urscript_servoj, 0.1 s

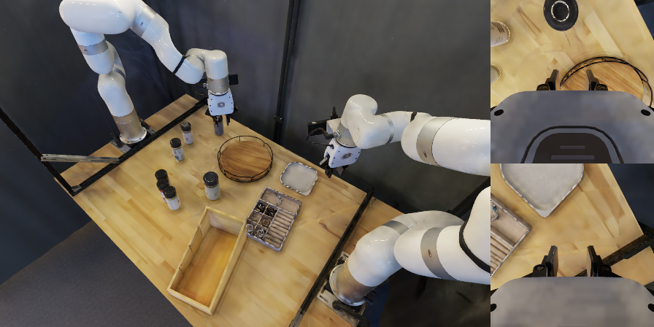R joints 156 26 -205 30 -15 53 1, 249 -329 170, 0 0 -100, 80 -61 0, 37. L joints 53 -1 -23 47 -2 46 -106, 223 168 147, 0 -1 -100, 75 -66 0, 35. Camera -386 -436 895, 50 40 -77, 62 -79 0
servoj([2.7260, 0.4503, -3.5844, 0.5188, -0.2676, 0.9270, 0.0103]) # right
rq_move(150) # right
servoj([0.9253, -0.0162, -0.3965, 0.8155, -0.0367, 0.7995, -1.8506]) # left
rq_move(154) # left

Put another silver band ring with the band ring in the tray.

rq_move(149) # right
servoj([0.9756, -0.0954, -0.3176, 0.7347, -0.0715, 0.7946, -1.6991]) # left
rq_move(152) # left
